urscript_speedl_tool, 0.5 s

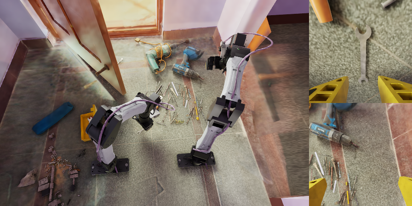R 334 702 589, 2 87 49, 100 1 -7, 94. L -72 918 345, -8 99 -9, 68 -1 -74, 37. Camera 964, -1 88 47, 100 1 0

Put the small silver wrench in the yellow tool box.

speedl(in_tool([0.000, 0.000, 0.000, 0.00, 0.00, 0.00]), a=5) # right
rq_move(0) # right
speedl(in_tool([0.005, 0.005, 0.001, 0.01, 0.00, 0.01]), a=5) # left
rq_move(155) # left
